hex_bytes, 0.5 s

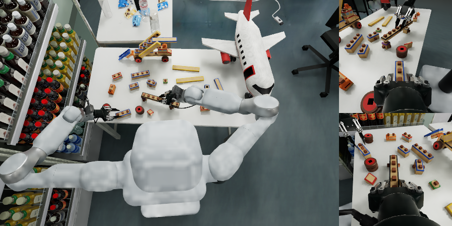R -76 1153 486, -67 71 21, 30 0 95, 31. L -330 1170 393, 66 71 24, 33 1 -94, 41. Camera 1216, -1 95 32, 100 1 0

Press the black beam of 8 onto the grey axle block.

7C880784C800800800FFF8008008008008008008A4
